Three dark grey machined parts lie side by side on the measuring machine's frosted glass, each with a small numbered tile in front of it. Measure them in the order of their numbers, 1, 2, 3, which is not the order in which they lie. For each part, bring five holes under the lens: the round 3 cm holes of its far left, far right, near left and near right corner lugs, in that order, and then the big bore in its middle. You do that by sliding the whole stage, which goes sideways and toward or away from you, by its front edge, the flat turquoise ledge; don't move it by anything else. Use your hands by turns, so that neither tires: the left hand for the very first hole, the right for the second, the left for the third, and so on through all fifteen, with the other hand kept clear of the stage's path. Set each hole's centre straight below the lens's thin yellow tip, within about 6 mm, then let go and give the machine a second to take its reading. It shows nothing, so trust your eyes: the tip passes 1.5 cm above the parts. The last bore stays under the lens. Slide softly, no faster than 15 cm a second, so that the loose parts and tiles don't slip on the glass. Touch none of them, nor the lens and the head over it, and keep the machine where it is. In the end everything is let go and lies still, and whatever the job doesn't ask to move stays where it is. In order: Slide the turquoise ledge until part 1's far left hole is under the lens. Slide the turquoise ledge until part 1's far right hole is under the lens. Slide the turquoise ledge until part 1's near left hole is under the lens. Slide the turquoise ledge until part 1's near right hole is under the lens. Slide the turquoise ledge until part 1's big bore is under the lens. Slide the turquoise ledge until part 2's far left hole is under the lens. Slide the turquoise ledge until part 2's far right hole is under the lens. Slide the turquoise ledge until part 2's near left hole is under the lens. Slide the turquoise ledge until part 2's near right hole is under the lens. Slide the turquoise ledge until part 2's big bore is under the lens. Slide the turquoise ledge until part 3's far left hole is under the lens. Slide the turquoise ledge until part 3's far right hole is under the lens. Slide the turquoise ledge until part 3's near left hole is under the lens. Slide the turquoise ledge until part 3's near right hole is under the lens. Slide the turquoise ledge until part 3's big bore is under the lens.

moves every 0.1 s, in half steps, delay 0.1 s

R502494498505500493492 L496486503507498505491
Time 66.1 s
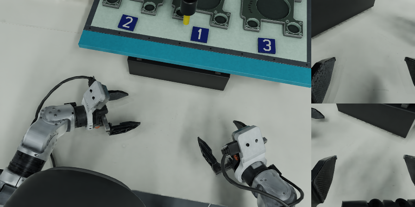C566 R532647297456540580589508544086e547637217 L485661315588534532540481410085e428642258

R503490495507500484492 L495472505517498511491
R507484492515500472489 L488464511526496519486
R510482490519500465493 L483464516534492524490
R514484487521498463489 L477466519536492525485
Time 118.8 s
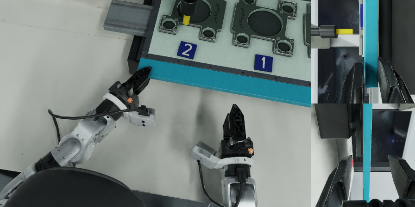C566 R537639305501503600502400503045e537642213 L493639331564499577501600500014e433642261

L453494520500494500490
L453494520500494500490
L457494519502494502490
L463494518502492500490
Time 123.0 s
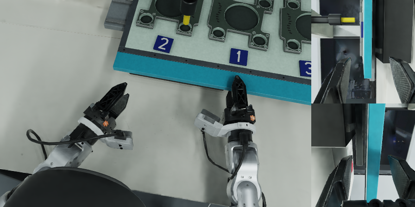C566 R541640322501504600502400504045e539643230 L483638316559498580502600501046e424643246

R499490504502498502491 L533504442
R499490504502498502465 L534506438
R503492504502500500469 L531502444
R502496502502500500483 L527502453
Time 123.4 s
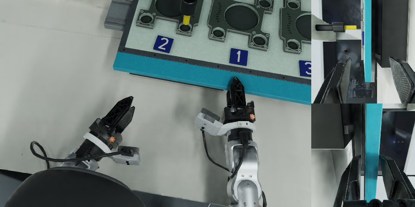C566 R540640322500504600503400504014e539643231 L487638309559498581501600502046e426644240

R502496502502500500493 L524504460
R505496493502500500493 L521504465
R509496486502500500493 L520504467
R516496470 L516504470496504499500
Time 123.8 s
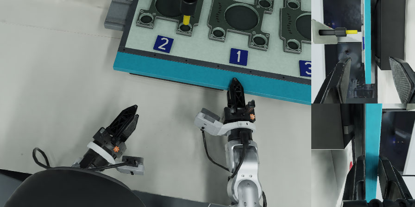C566 R540640322500503600503400503014e540643229 L489638305559498581500600502046e427645238

R523498456 L515504474496504499500
R526496450 L514504479496504499500
R525496454 L514504481495504497500
R520496467 L513504483495504497500
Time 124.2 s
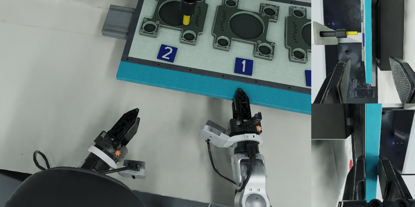C566 R543640314499503600503400503014e541642223 L489638304559498581500600502046e427645236

R517496472 L511504483495504497500
R517498474 L511506483496506499500
R517498476 L511504483496506499500
R516498478 L510502488
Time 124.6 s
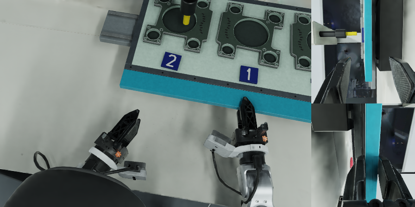C566 R545640310499503600503400503014e542641219 L489638303559499580501600501046e428645236

R514498481 L507502492
R512498481 L503502495
R513498483
R513498483
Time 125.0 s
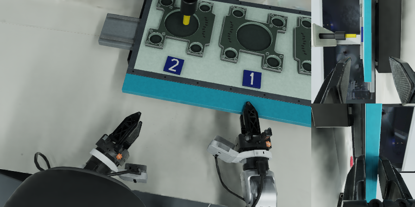C566 R546640308499503600503400503014e542640216 L490638302560499580501600500046e428645235

R513498485
R513498485
R510498490
R509498492
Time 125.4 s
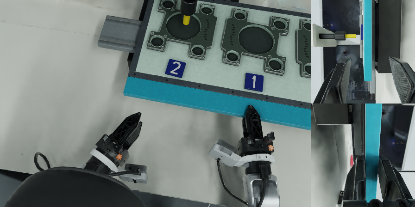C566 R547640306498503600503400503014e542639215 L490638302560499580501600500046e428645235

R507498494
R507498494
R507498494
R507498494
R507498496
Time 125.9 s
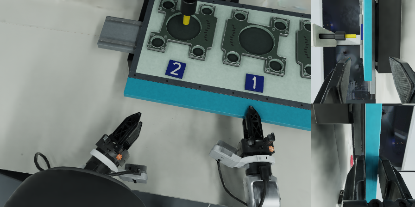C566 R547640306498503600503400503014e542639214 L490638302560499580501600500046e428645235

R507498496
R506498499
R504498499
R504498499
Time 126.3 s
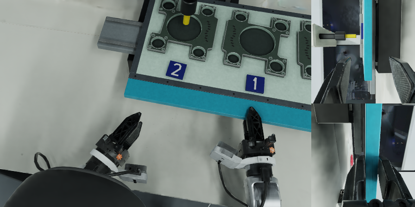C566 R547640305499503600503400503014e542639214 L490638302560499580501600500046e428645236

R504498499
R504498501
R504498501
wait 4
R502498502500502500533 L505500515500496500500
R502498502500502500533 L509500531500494500500
R482506492498494500522 L511502553500490500500
R474514483496492501500 L510504567498486502500
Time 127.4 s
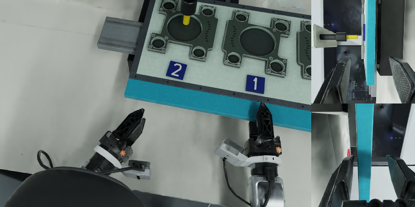C566 R550638305503501600502400501045e542639213 L492637306559498581502600502046e431646239

R475512468496494501500 L509508563498486502500
R473508459498494500500 L505510554496488503500
R464504446498492500500 L500510539496490503500
R457502442500490500500 L500506531498492500500
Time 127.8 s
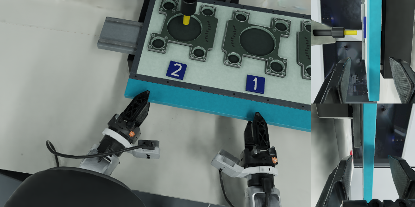C566 R547639298501503600502400502045e540637207 L494638315554499584501600501046e436648245

R446502438500486500500 L498504521
R440502439500482500500 L499502515
R439502445500480500500 L498498509500498500491
R443502451500480500500 L499496506502498500491
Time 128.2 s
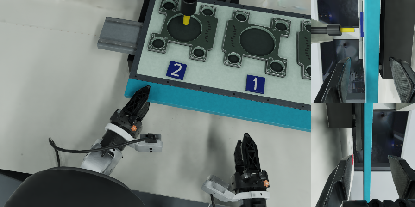C566 R539639288494501600502400502045e537633197 L494639317552500585501600500042e438648246

R451504459498482500500 L499496506502498500465
R456506466498484500500 L499496506502498500469
R464506473498486502500 L499498504500500500484
R470510476496488503500 L498496502500500500494
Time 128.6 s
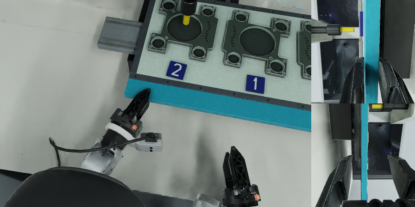C566 R533638282486500599501400500045e536629192 L494639317552499585501600500014e438648247

R475510479496490503500 L488496502500500500494
R477510480496490501500 L478496503502500500494
R482510483496492501500 L457496501
R485510485495494503500 L445496499
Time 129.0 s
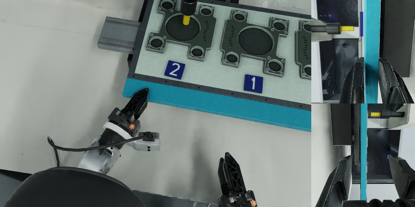C566 R531638279481500598500400500045e536627191 L492639317553499585501600500014e435647246

R487512488495496503500 L434496499
R488512492495496503500 L433496502
R491510494496498503500 L431496502
R491512494495498503500 L431496502
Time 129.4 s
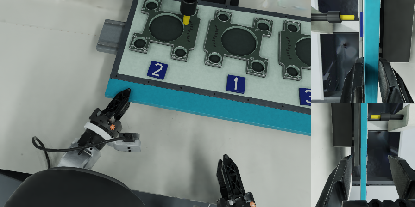C566 R530638279480500598500400500045e536626190 L481639317553499585501600500014e426644243

R491512494495498503500 L429496503
R491512494495498503500 L429498503
R491510494 L429498503
R495506495 L429496503
